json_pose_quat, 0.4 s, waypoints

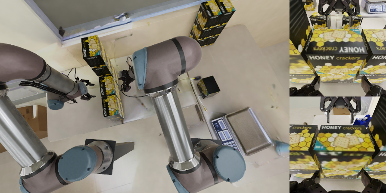R 468 219 219, -13 63 -77, 98 21 0, 88. L 426 412 217, 13 -63 -77, -98 -19 0, 88. Camera 83 1 1175, 29 4 -96, -1 -100 -4
{"right": {"position": [0.468, 0.219, 0.219], "rotation": [0.264, -0.589, -0.732, -0.216], "gripper": 0.088}, "left": {"position": [0.426, 0.412, 0.217], "rotation": [0.217, 0.726, -0.596, 0.264], "gripper": 0.088}}

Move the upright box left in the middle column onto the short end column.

{"right": {"position": [0.473, 0.221, 0.219], "rotation": [0.265, -0.589, -0.732, -0.215]}, "left": {"position": [0.432, 0.413, 0.218], "rotation": [0.217, 0.726, -0.597, 0.264]}}
